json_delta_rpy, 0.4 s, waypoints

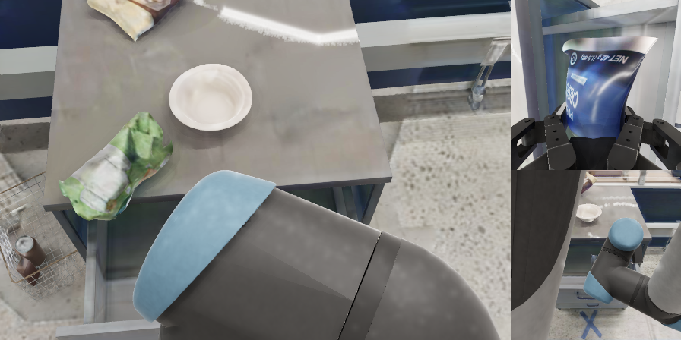R 510 -91 -11, 52 -2 -86, -85 2 -52, 55. Camera 118 16 929, 50 -7 -86, -13 -99 0

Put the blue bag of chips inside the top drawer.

{"arm": {"position": {"x": 39.2, "y": -0.4, "z": -97.9}, "rotation": {"roll": -0.2, "pitch": -0.4, "yaw": -0.3}}}
